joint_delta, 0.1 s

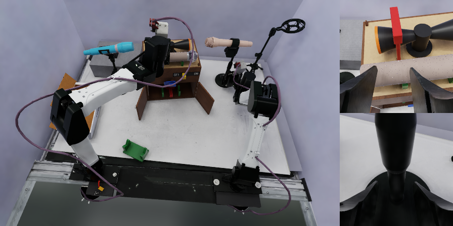R joints -8 138 75 55 -27 -3, 605 -307 50, 93 34 -12, 35 -94 -1, 46. L joints -41 97 89 -6 -44 -8, 443 67 326, 98 6 -18, 5 -100 -3, 42. Camera -188 -13 849, 53 2 -85, 7 -100 2

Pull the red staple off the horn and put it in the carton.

R500499503501501496501 L496528529522480498499
